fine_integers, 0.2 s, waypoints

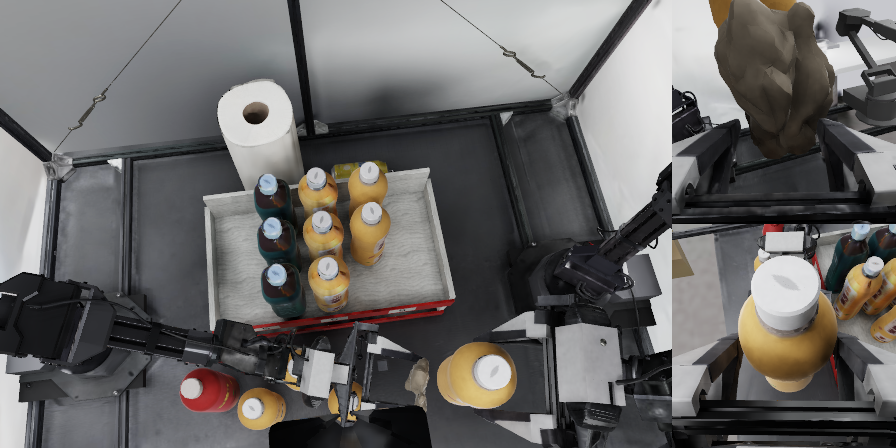R -162 -153 497, 15 73 -66, 98 -19 1, 65. L -156 -113 289, -26 -96 6, -96 25 -10, 58. Camera -180 -4 1062, 34 -2 -94, -12 -99 -2
-16236,-15344,49701,-19055,-15757,-8736,6528,-15640,-11310,28889,9173,-13342,11128,5752

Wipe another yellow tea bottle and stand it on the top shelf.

-16301,-15487,49593,-19005,-15665,-8819,2439,-15883,-14016,27016,9817,-14366,10826,1678
